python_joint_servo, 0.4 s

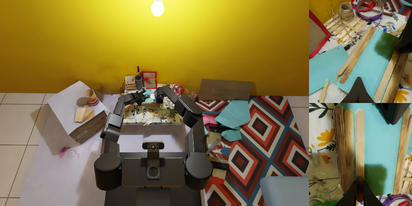R joints -69 7 77 -40 -39 52 53, 584 -26 99, 17 13 -98, 99 2 17, 8. L joints 47 -11 -27 44 21 -51 -29, 611 59 98, 40 -70 -59, -87 -50 0, 0. Camera -115 -2 1321, 49 0 -87, 0 -100 1
right.servo_j([-1.201, 0.119, 1.346, -0.698, -0.677, 0.915, 0.919])
right.gripper.move(0.008)
left.servo_j([0.818, -0.188, -0.468, 0.766, 0.363, -0.883, -0.504])
left.gripper.move(0.000)

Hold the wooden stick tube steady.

right.servo_j([-1.199, 0.123, 1.342, -0.715, -0.682, 0.910, 0.929])
right.gripper.move(0.004)
left.servo_j([0.820, -0.185, -0.469, 0.759, 0.366, -0.885, -0.517])
